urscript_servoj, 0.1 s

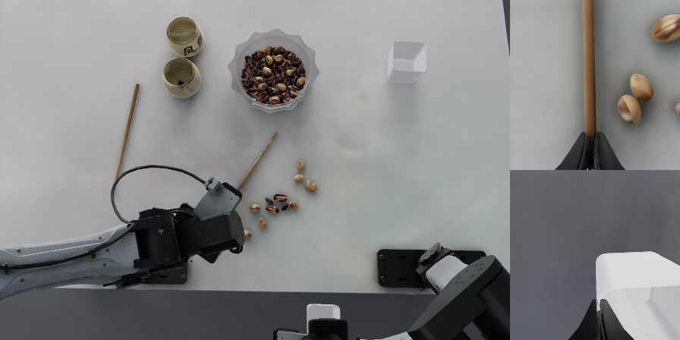R joints 129 102 39 -27 8 39, -135 -76 -51, 10 9 -99, 100 0 10, 2. L joints -76 54 22 -43 -14 -42, 79 132 22, 29 -18 -94, -53 -85 0, 6. Camera -14 12 872, 23 5 -97, 1 -100 -4
servoj([2.2518, 1.7721, 0.6833, -0.4668, 0.1362, 0.6723]) # right
rq_move(250) # right
servoj([-1.3178, 0.9399, 0.3753, -0.7545, -0.2363, -0.7254]) # left
rq_move(238) # left

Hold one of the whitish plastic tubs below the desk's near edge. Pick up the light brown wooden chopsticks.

servoj([2.2384, 1.7694, 0.6520, -0.4523, 0.1519, 0.6582]) # right
rq_move(255) # right
servoj([-1.3081, 0.9334, 0.3509, -0.7390, -0.2375, -0.7142]) # left
rq_move(250) # left
